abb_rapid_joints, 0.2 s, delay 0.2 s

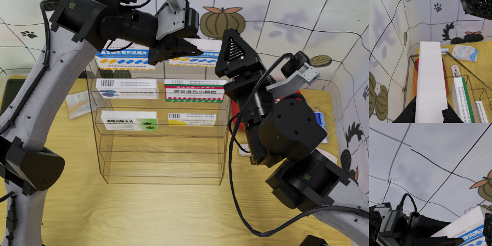R joints 44 61 56 13 33 56, 319 -128 423, 98 19 11, 18 -47 -86, 94. L joints -31 126 146 -63 49 48, 382 -62 351, 3 -89 -46, -98 7 -19, 18. Camera -47 -26 869, 45 -1 -89, -1 -100 1
T_ROB_R: MoveAbsJ [44.3,60.9,56.1,12.5,33.0,56.2], vmax, fine, tool0;
T_ROB_R: g_MoveTo 93.7;
T_ROB_L: MoveAbsJ [-30.9,125.8,145.6,-63.4,48.8,47.6], vmax, fine, tool0;
T_ROB_L: g_MoveTo 18.4;

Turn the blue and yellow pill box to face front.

T_ROB_R: g_MoveTo 93.8;
T_ROB_L: MoveAbsJ [-30.9,125.4,145.6,-62.9,48.6,47.8], vmax, fine, tool0;
T_ROB_L: g_MoveTo 14.9;
